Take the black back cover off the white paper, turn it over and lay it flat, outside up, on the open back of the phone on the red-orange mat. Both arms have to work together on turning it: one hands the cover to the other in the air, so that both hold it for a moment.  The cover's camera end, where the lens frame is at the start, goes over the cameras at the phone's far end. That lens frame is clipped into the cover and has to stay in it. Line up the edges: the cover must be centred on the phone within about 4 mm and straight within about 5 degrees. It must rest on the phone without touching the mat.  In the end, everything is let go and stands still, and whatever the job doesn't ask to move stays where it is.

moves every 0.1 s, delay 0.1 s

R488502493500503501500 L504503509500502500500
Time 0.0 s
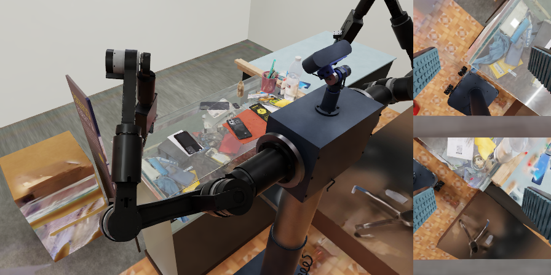C542 R638667567485596522522481596084 L448680442483596522523482596085

R478502485499505501500 L511509517499503500500
R461505475499507502500 L517513529499506501500
R449508469499510503500 L521517537499508502500
R445512468499511502500 L523519540499508502500
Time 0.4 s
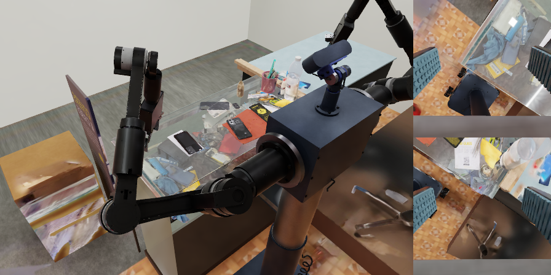C542 R626668560484596523533483593084 L452683451482596523529482594085

R445513470500511502500 L523519540499509502500
R444516471500511502500 L522520539498510502500
R444518473499512502500 L522520539498509503500
R444521476499513503500 L523521539499510503500
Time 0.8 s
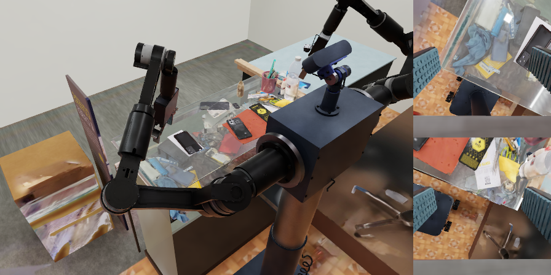C542 R602675548485595525551486585084 L461689468481595525541485590085

R444523478499513503500 L523522539499511502500
R445526481499513503500 L521523539498511502500
R446530483499513503500 L521524539498511503500
R447534488499514503500 L522525538498512503500
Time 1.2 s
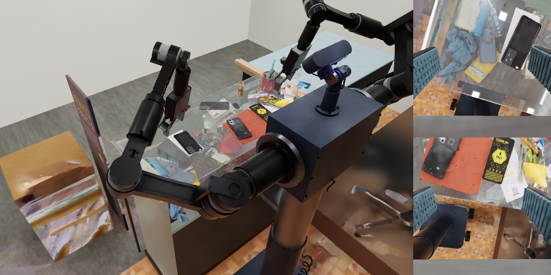C542 R578685539485595527569491572084 L468697485481595526554488583085

R447536491499515503500 L521526537498513503500
R449539495499515502500 L520528536498514504500
R451542498499515503500 L519530536498515504500
R458541502499514503500 L516531531499515504500
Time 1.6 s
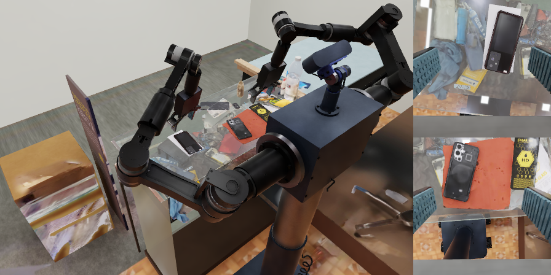C542 R555701537486595529584496554084 L475706501480594528570494571085

R464539505499512502500 L514530526499515504500
R474530505500509501500 L510525518498513503500
R482523504500507501500 L507520512498510502500
R491511503500504501500 L505512505499505500500
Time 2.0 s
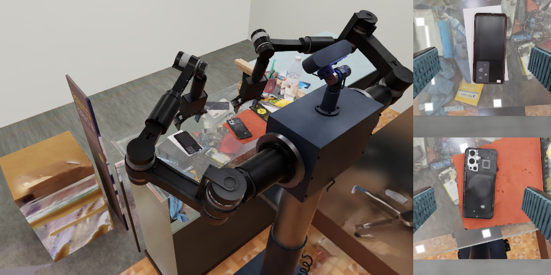C542 R542716538488595530592499540084 L479716512480593531583500555085

R498502502 L504506500
R501499502 L503504498
R501499501 L503504498
R501498501 L503504499
R501498501 L503504499
L502502499
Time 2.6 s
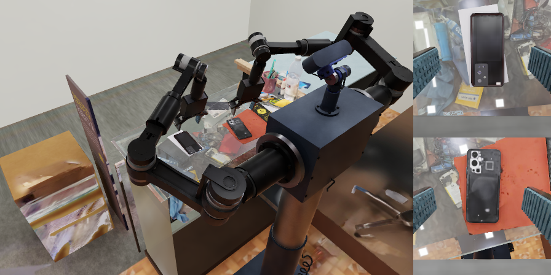C542 R540718538488595530593500538084 L479718513480593531585500553085

L502501499
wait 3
L501513500496500498500
L502525500492500496500
L505542500486499491500
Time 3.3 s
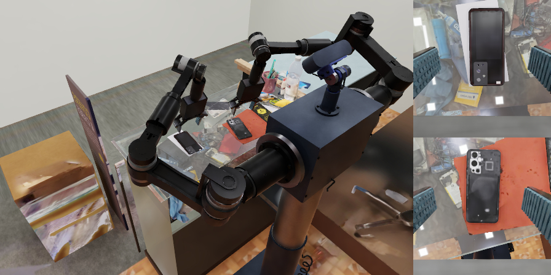C542 R540718538488595530593500538084 L479722513482594528585500553085

L506554500481499488500
L506549500482500489500
L506540500485500490500
L504527501492499495500
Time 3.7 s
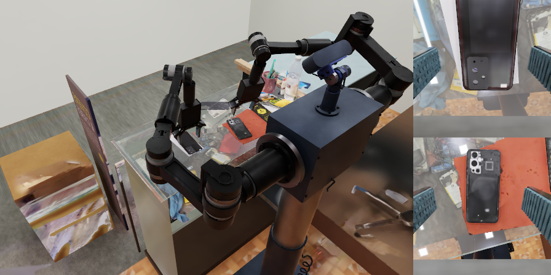C542 R540718538488595530593500538084 L480741513497600504585501553085

L504518500497499499500
L501510500
L500506501
L500503501
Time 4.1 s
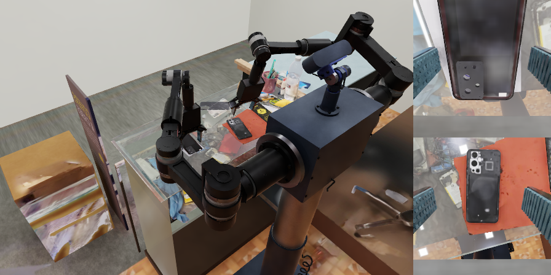C542 R540718538488595530593500538084 L481748513500600498584501554085

hold
hold
hold
L500499500500500500495
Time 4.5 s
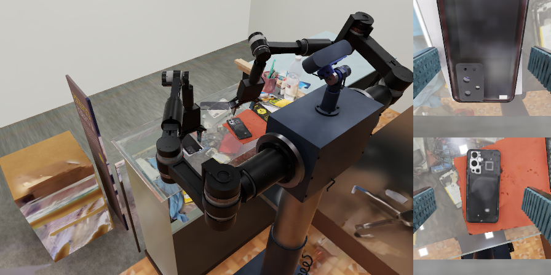C542 R540718538488595530593500538084 L481748513500600498584501554085

L500498500500500500495
L500499500500500500495
L500500500500500500493
L500500500500500500493
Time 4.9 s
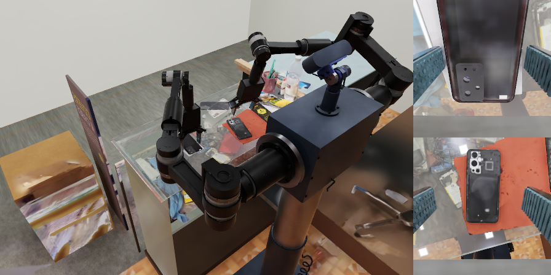C542 R540718538488595530593500538084 L481748513500600498584501554079

L500500500500500500493
L500500500500500500493
L500500500500500500493
L500500500500500500493
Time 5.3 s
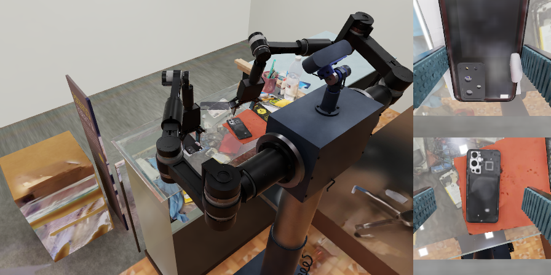C542 R540718538488595530593500538084 L481748513500600498584501554072

L500500500500500500495
L500500500500500500507
R500495502500495502500 L500493498
R500489504501490505500 L501487497
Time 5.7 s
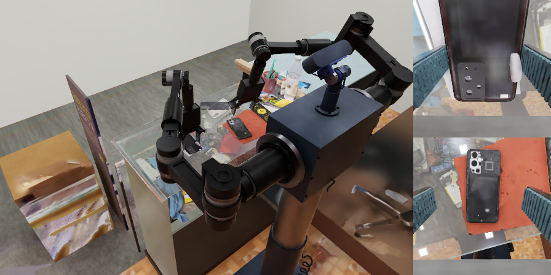C542 R540717538487595530592500539084 L481748513500600498585501553071

R499482507503485509500 L505472494499496491500
R499477508504480511500 L508458491498492483500
R499475508504479512500 L510452490497488477500
R499476506504479513500 L514453490497486473500
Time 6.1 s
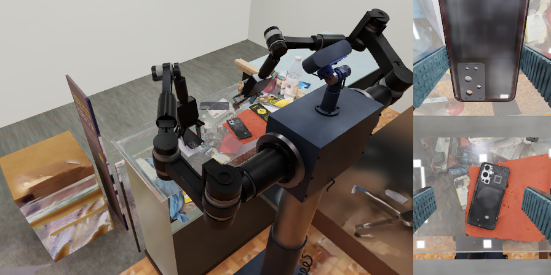C542 R540710540468590528578509561084 L485735510517598497579488560071

R499478504504479512500 L517454491497486472500
R499478504503479512500 L519455491496486472500
R497479502503479512500 L522456492496486472500
R497480501503480513500 L522457493497486472500
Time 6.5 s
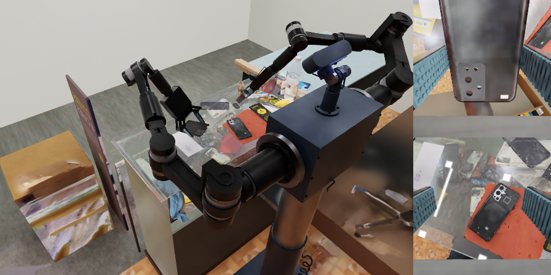C542 R538700541444581518551516585084 L492715506555583500555464575071

R497482499503480512500 L523459494497486472500
R497483499503480512500 L523460495496487472500
R496484496503479512500 L523462498497487472500
R496485495502480512500 L524463500497486472500
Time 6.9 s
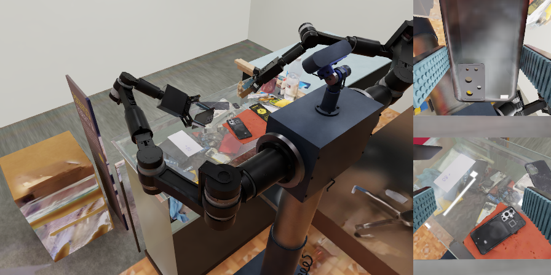C542 R537692540427569502517516597084 L503698504583554510521452585071

R496486493502480512500 L523466502496486471500
R495487492502479511500 L522468505496486471500
R494489491502479511500 L520471508496486472500
R494489489502479511500 L519473511496486472500
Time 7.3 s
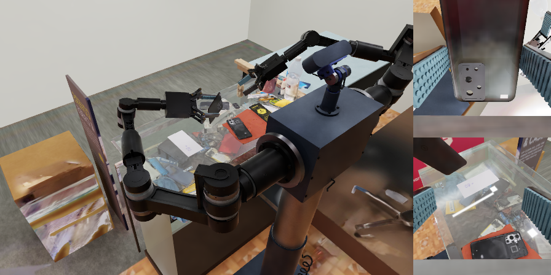C542 R535686536420556480482510598084 L514684506595517527483456588071

R494490487501479511500 L518477516496486472500
R493491484501479511500 L516480519496486472500
R493493484502481510500 L512485521496487474500
R493494484502482509500 L509489522496488476500
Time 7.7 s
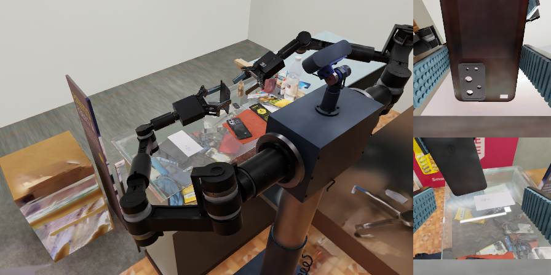C542 R532682531421544457451499587084 L521674513587481546451474583071

R494496487501486507500 L507493519497491482500
R495497490501490505500 L504496515497494487500
R498499495501495502500 L502498508499497493500
L502499501
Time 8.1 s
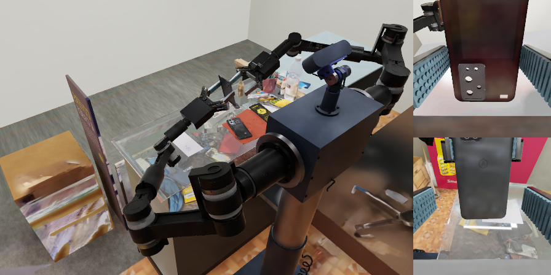C542 R530680526427538444437492577084 L523671521574464557436490576071

hold
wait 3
R493502497
R486505493499499500500
R483507490
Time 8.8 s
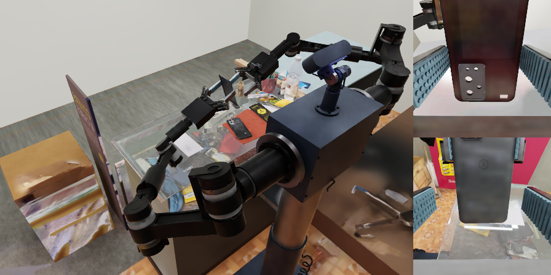C542 R528681525427538443436492576084 L523671521573463557436491576071

R483508489499498500500
R489505492
R494503495
R497501498500500500495
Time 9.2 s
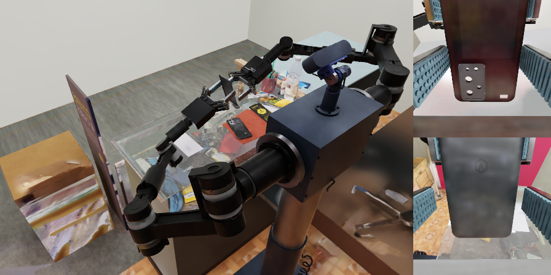C542 R523683522428537441434493575084 L523671521573463557436491576071

R499500500500500500495
R500500500500500500495
R500500500500500500493
R500500500500500500493
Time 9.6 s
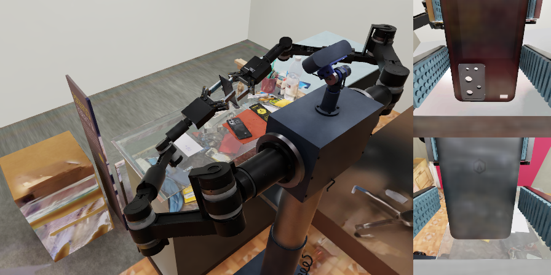C542 R522683521428537441434493575078 L523671521573463557436491576071

R500500500500500500493
R500500500500500500493
R500500500500500500493
R500500500500500500495
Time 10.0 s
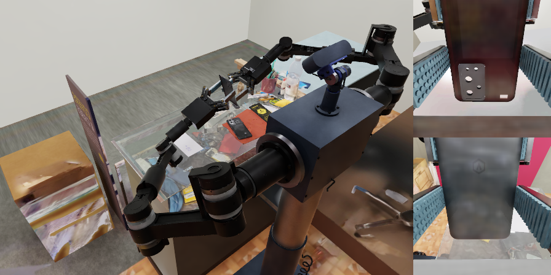C542 R522683522428537441435493575071 L523671521573463557436491576071

R500500500500500500495
R500500500500500500507
hold
hold
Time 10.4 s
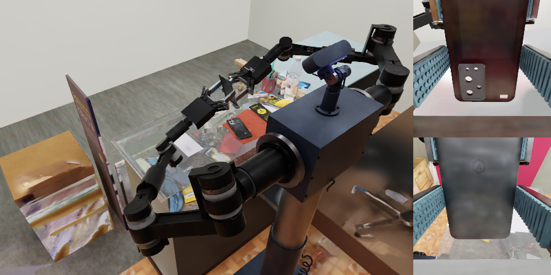C542 R522683522428537441435493575071 L523671521573463557436491576071

hold
L500500500500500500514
L500500500500500500513
L500500500500500500511
L500500500500500500505
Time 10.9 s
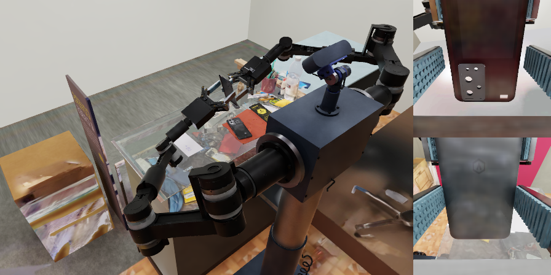C542 R522683522428537441434493575071 L523671521573463557436491576081

hold
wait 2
R507499505500504497500 L494502495
R513498510499507495500 L488504490
R515501513497516489500 L481504481
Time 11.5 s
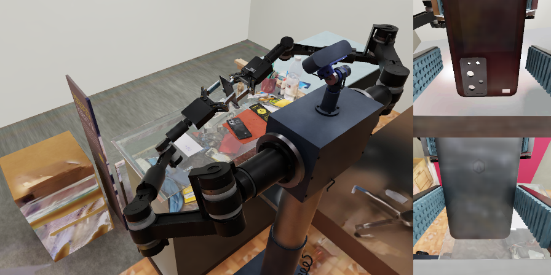C542 R524684522428539443437496577071 L522671519573462557436491576082

R515505513495524482500 L476503474
R515510513496525481500 L475500471
R514513512496525482500 L476497470
R513518510496525481500 L483497477
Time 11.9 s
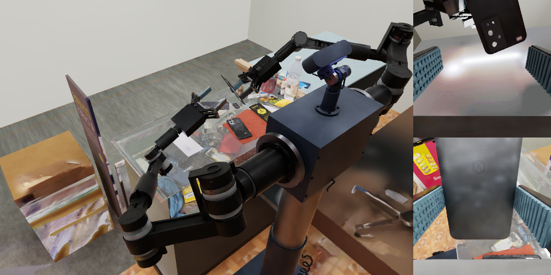C542 R530687527424555464469517593071 L512671508573462557436491576082

R513521509496524481500 L488498485
R512525508496524481500 L494499493
R511528507496524481500 L499500498
R510531506496523480500
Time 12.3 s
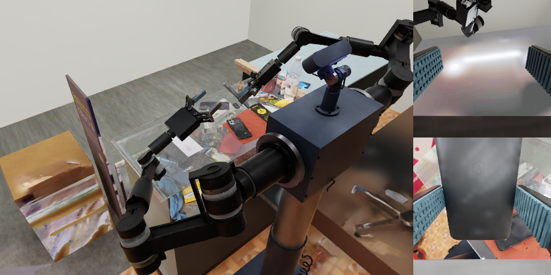C542 R536697531434574487514529595071 L508670503573462557436491576082

R509533505496524480500
R508535503495524480500
R508537503495523480500
R507539503495524480500
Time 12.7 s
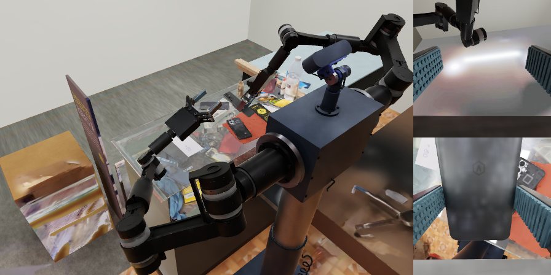C542 R540711534456590501555526579071 L509670503573462557436491576082

R505540502494524479500
R504540501494524479500
R503541501494525480500
R501542502495518485500
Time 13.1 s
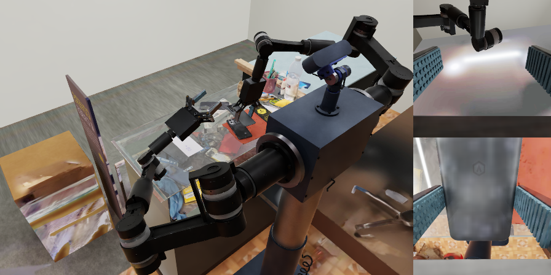C542 R542728536486599503586510549071 L509670503573462557436491576082

R500543502496512489500
R499534502498507494500
R498524501
R499514502
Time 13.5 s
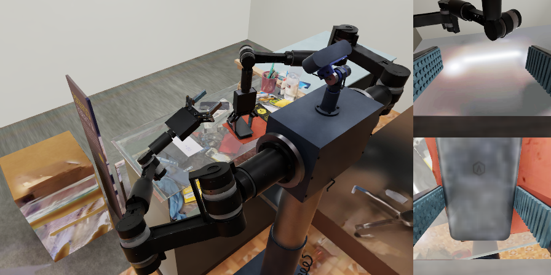C542 R542743538500600500594500535071 L509670503573462557436491576082

R499508501
R500503500
hold
hold
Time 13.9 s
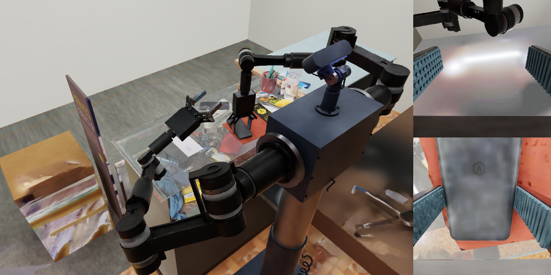C542 R542746538500600500594500534071 L509670503573462557436491576082

hold
R500500500500500500514
R500500500500499500514
R500500500500500500512
R500500500500500500506
hold
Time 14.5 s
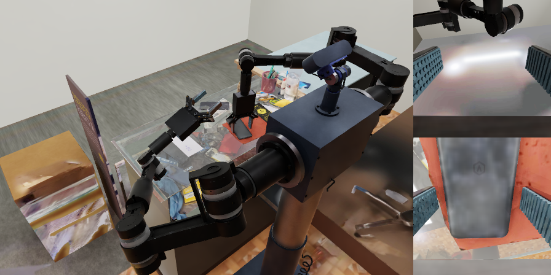C542 R542746538500600500594500535082 L509670503573462557436491576082

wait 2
R499487500502500501500
R499474501504500502500
R499456503513500505500
R499443506521500508500
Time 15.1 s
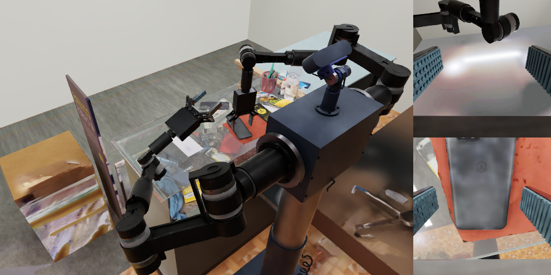C542 R541739538498600506594500534082 L509670503573462557436491576082

R499453506518498506500
R499468505512499504500
R499485502506500502500
R499495500
